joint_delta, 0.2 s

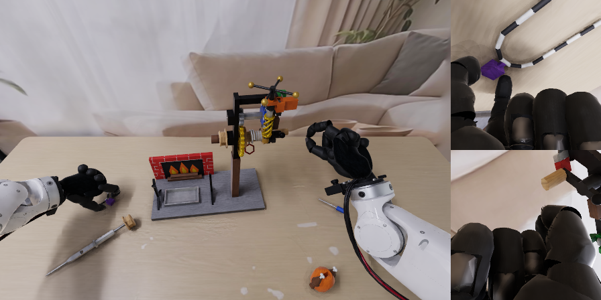R joints -67 -48 41 -70 -21 -21 -54, 570 -199 250, 41 91 0, -79 36 -49, 0, tips 1 -148 192, 15 -149 191, -4 -123 119, -5 -129 104, 21 -117 97. L joints 54 -50 -46 -39 82 -36 24, 538 349 16, -12 -30 -95, 94 -33 -1, 28, tips -17 139 203, 3 169 193, -4 127 108, 4 136 94, 15 128 80. Camera 161 -10 622, 70 1 -72, 0 -100 -1

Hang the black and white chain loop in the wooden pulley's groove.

Rt500500500r500500500l500500500 L498493503513506505509498t500500500i500500500
